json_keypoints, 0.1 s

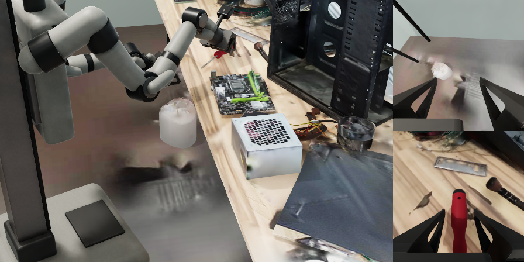R 656 -7 24, 65 30 -70, 45 -89 3, 59. L 595 270 -206, 76 12 -64, -3 -97 -22, 89. Base. Camera -429 -1671 1067, 41 71 -57, 86 -50 0
{"right": {"points": [577.8, -43.2, 107.8, 638.4, 28.0, 22.9, 673.7, -42.8, 25.6]}, "left": {"points": [504.1, 255.5, -129.1, 593.6, 216.9, -217.8, 597.0, 323.2, -193.6]}, "base": [0.0, 0.0, 0.000]}

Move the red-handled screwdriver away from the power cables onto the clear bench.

{"right": {"points": [568.6, -47.7, 129.4, 627.8, 25.1, 44.5, 664.0, -46.7, 46.2]}, "left": {"points": [504.1, 255.6, -129.0, 593.7, 217.1, -217.7, 597.1, 323.4, -193.2]}}
